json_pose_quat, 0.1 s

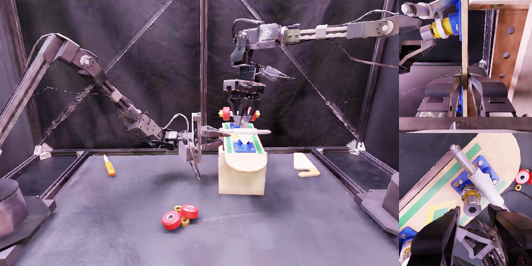R 200 -102 199, -26 2 -97, -70 69 20, 33. L 259 -70 132, -8 -100 1, 0 -1 -100, 7. Camera -467 43 409, 94 -4 -34, -4 -100 0
{"right": {"position": [0.200, -0.102, 0.199], "rotation": [0.115, 0.391, -0.911, -0.060], "gripper": 0.033}, "left": {"position": [0.259, -0.070, 0.132], "rotation": [0.028, -0.030, -0.702, 0.711], "gripper": 0.007}}

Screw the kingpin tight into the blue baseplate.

{"right": {"position": [0.199, -0.103, 0.199], "gripper": 0.000}, "left": {"position": [0.257, -0.068, 0.128], "rotation": [0.030, -0.036, -0.706, 0.706], "gripper": 0.000}}
